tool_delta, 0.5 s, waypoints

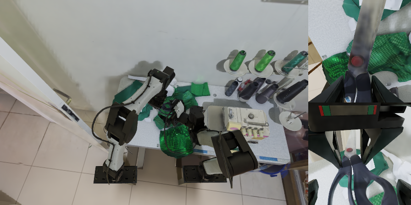R 61 823 389, -77 25 59, 61 -2 80, 98. L 15 821 412, -3 100 1, 42 0 91, 35. Camera 1048, 0 89 46, 100 0 0

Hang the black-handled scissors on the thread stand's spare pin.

R498505503498500500500 L499501500499499500485
